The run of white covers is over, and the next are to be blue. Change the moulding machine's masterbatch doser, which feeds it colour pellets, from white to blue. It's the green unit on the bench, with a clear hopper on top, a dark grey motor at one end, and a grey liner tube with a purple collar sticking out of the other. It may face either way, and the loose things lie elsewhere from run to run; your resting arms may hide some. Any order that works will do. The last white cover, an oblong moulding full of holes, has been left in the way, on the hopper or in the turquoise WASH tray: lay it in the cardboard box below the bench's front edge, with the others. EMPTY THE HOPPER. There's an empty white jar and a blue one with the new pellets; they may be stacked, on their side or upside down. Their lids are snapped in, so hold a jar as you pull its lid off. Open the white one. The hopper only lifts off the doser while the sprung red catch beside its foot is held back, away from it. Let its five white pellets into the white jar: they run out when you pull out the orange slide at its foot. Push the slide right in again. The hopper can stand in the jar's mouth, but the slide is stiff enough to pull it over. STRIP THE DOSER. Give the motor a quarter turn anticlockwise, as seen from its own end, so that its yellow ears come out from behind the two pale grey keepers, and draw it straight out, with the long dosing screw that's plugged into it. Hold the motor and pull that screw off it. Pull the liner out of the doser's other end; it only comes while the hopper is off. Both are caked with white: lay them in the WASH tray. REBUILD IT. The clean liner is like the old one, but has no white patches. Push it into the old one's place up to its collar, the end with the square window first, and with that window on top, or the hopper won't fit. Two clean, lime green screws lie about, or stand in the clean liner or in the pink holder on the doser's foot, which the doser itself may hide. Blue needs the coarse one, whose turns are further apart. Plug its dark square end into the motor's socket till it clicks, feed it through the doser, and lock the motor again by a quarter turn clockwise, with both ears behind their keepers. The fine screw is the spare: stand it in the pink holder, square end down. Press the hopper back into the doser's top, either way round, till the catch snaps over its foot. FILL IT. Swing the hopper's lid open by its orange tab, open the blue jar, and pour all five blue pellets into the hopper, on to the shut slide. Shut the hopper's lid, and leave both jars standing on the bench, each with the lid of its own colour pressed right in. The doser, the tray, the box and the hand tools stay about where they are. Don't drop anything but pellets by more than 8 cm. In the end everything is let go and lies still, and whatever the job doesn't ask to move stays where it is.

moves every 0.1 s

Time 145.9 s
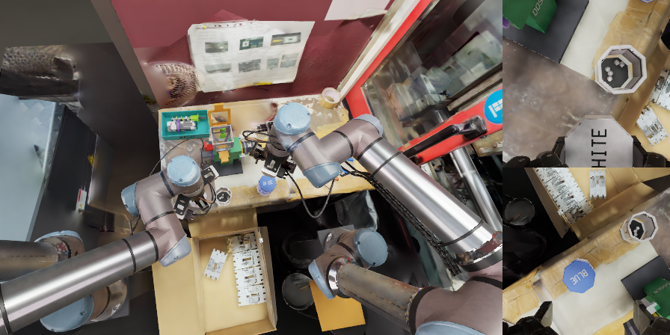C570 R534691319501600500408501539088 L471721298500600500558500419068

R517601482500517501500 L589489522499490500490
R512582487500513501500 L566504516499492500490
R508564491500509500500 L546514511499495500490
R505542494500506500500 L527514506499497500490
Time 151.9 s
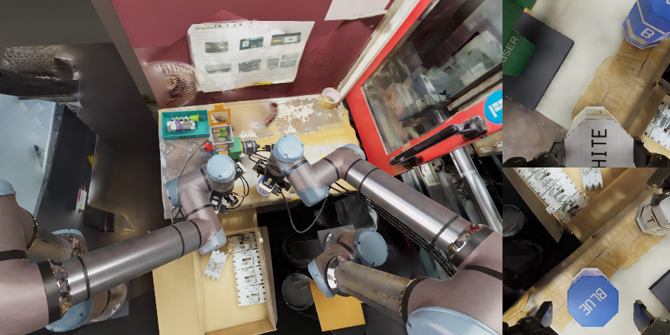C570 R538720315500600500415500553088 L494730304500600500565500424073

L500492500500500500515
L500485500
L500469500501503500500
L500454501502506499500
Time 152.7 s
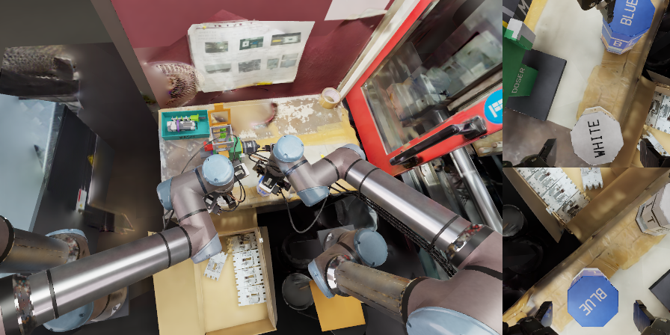C570 R538720315500600500415500553088 L495717304504599510542507410087

L514481501529565501500
L516486500531567503500
R500499501 L518491500534567506500
R500499503499501501500 L520494499535566509500
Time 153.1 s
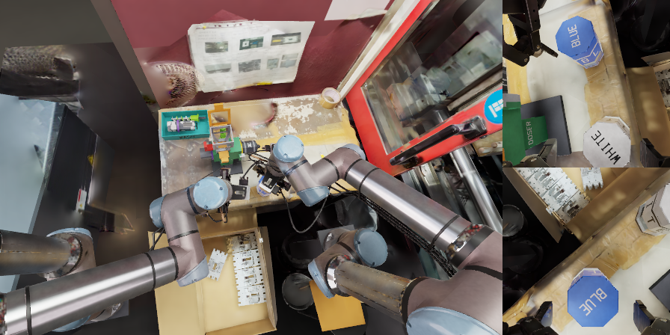C570 R538720315500600500415500553088 L499713304514594530489532406087

R500499503 L521496499538565512500
R500499503 L521497499539563514500
R499499502 L522498499542561517500
L522499499543559519500
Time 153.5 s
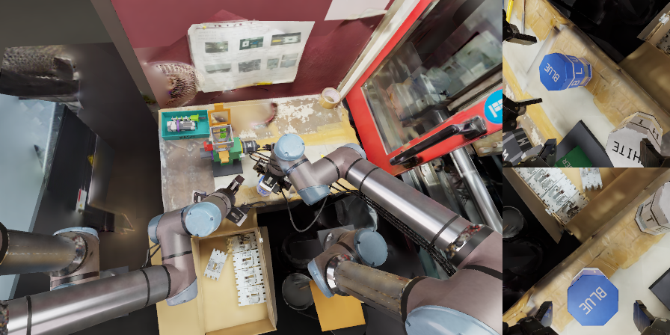C570 R538720315499600499416500554088 L504713304526583549441554439087

L524501498546556522500
L525502498547554525500
L528504497550551528500
L531505497551548530500
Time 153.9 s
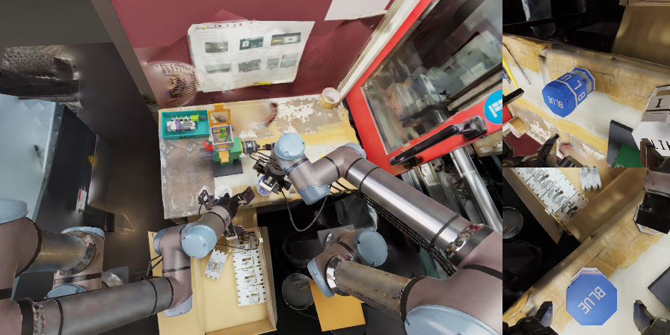C570 R538720315499600499416500554088 L511713304538567564415553496087

L539509496553543532500
L546512496554539534500
L552520501547531530500
L556527505540524526500
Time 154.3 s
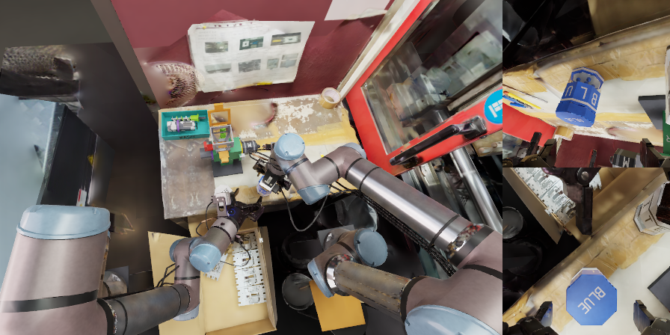C570 R538720315499600499416500554088 L522716304547548574412521543087

L546529509528515518500
L535529512518509512500
L522522510510505507500
L512514507505503504500
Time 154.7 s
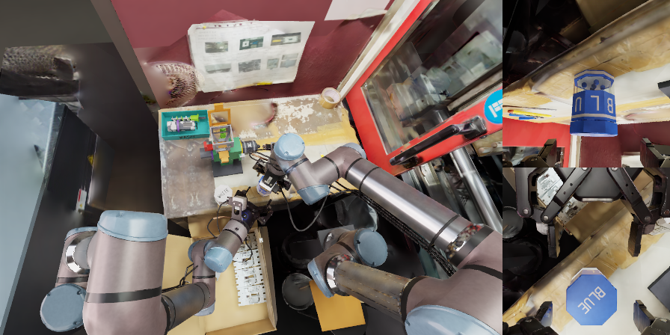C570 R538720315499600499416500554088 L531722306549539577415501553087

L506508505502501502500
L503504502
L502502501
hold
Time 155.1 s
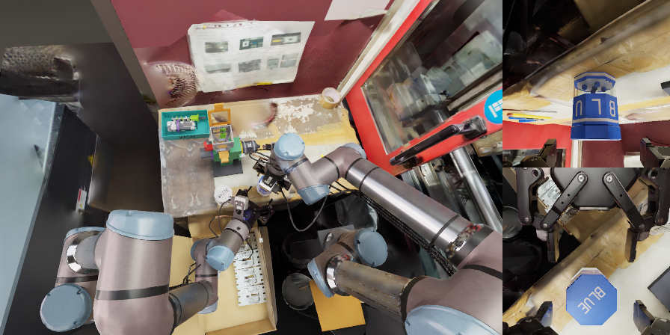C570 R538720315499600499416500554088 L532723306550539578416499554087

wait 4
L502506505
L505512509501500499500
R500506500 L510523518
R500512500 L515533525
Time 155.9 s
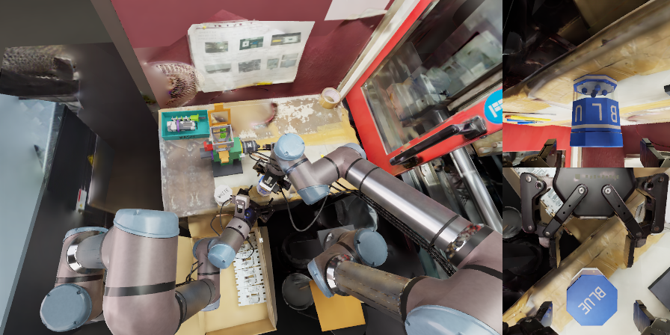C570 R538720315499600499416500554088 L534726308550539578416499554087

R500523501 L516537527
R500532500 L517538528
R500533500 L514533524
R500530500 L512528520
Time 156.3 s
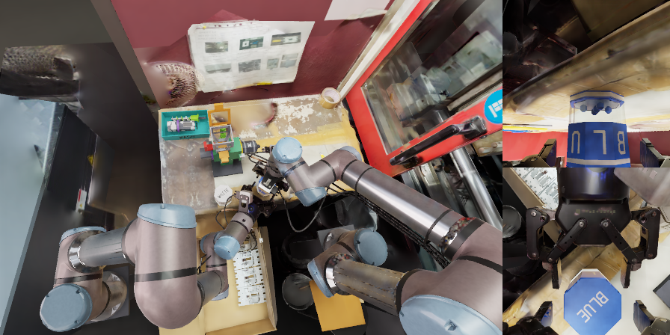C570 R538727315499600499416500554088 L537735315550538578416500554087

R500522500 L508519514
R500514500 L505512509
R500508500501500499460 L503506505500500500460
R500504500501500499460 L501503502500500500460
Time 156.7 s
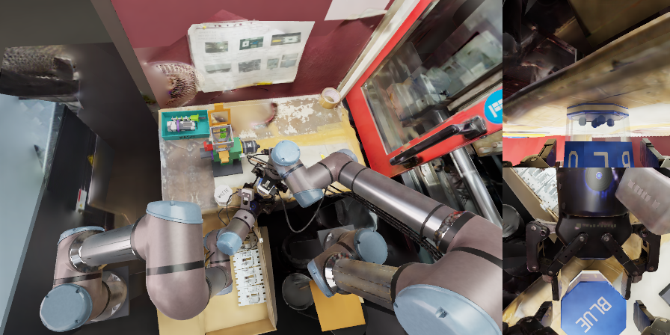C570 R538731315499600499416500554088 L539739317550538578416500554087

R500502500501500499460 L501501501500500500460
hold
R500500500500500500460 L500499499500500500460
R500500500500500500460 L499499499500500500460
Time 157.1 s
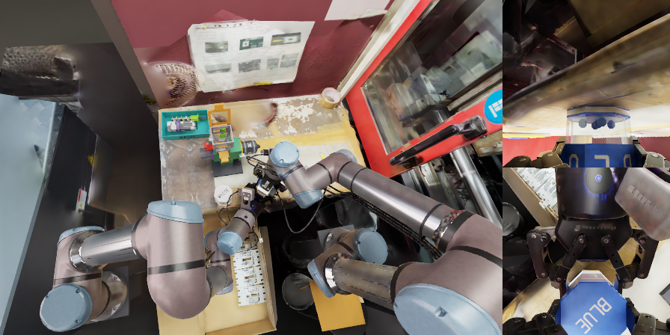C570 R538731315500600500416500554069 L539739318550538578416500554067

R500496500499500500460 L499499499500500500460
R500492500499500500460 L499499499500500500460
R500485500
R500479500
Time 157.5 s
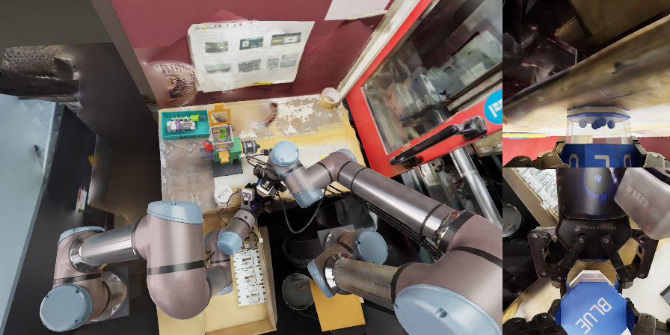C570 R538730315500600499416501554069 L539739317550538578416500554067

R501465501
R502455501
R523446504
R543442507
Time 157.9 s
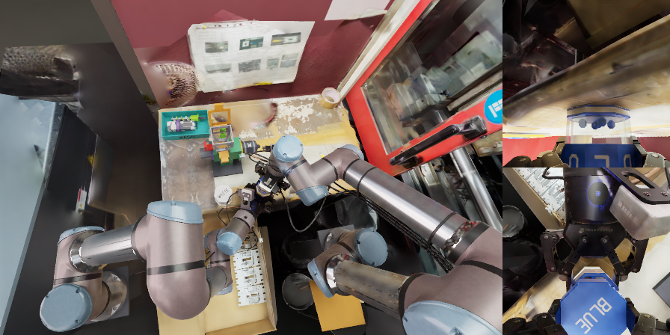C570 R540721315500600499416501554069 L539739318550538578416499554067

R563448509 L501492501
R575455511 L501486500
R568467509 L500467500498499498490
R557477506 L499451500496499496490
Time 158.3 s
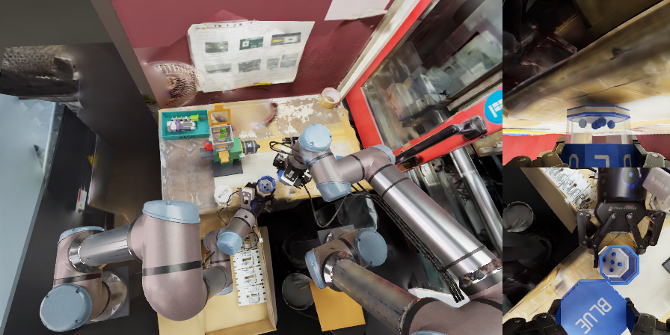C570 R555710318500600499416501554069 L539736318550538578416500554067

R538485503 L497429502491497490490
R523491502 L495412503486495485490
R512495501 L491400504480492479490
R506497500 L488393505475490474490
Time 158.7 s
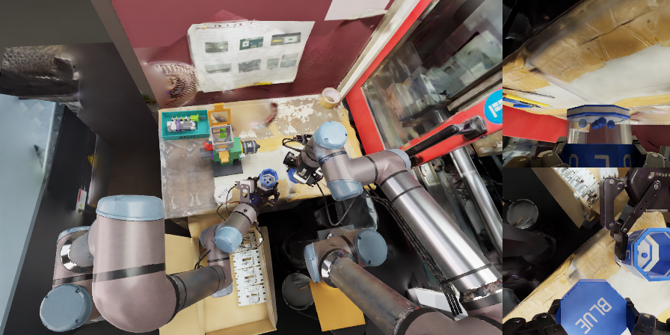C570 R562708319500600499416501554069 L538716319551541576414515550067

R503498500 L484391507471488470490
R502498499 L480390509468487468490
L472392514466485467490
L466394517465485466490
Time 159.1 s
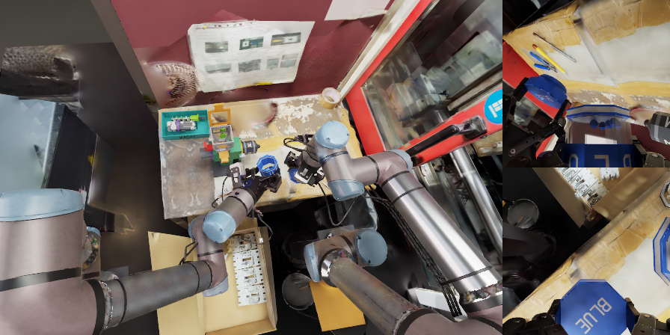C570 R563707319500600499416501554069 L534690321554546570418547532067

L450415527466485467490
L436438535468485468490
L430466540473487473490
L429489541477489478490
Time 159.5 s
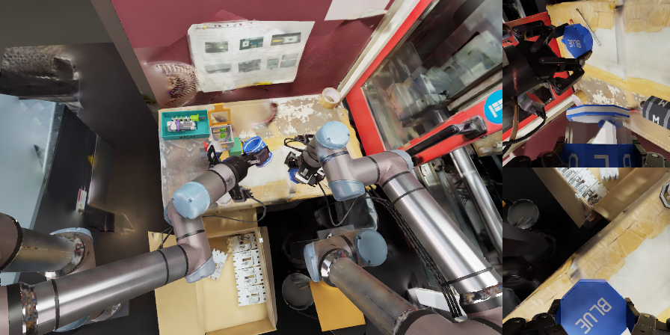C570 R563707318500600499416500554069 L521673329558549564431573506067

L441498535483492485490
L453499528488495489490
L470498518493497493490
L482498510496499496490
